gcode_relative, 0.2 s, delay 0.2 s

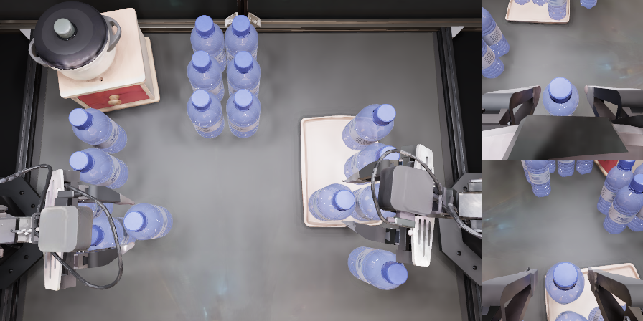R 38 -161 169, 10 71 -70, 99 -13 0, 56. L 9 170 161, 3 -70 -71, -100 -5 0, 55. Camera 6 -6 688, 18 1 -98, -1 -100 -1

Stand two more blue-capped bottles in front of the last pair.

T1 G91 G1 X0.3 Y2.4 Z-4.4 A-0.1 B0.2 C0.2 S56.2
T2 G91 G1 X0.2 Y-2.2 Z-5.0 A0.0 B0.0 C0.0 S56.2
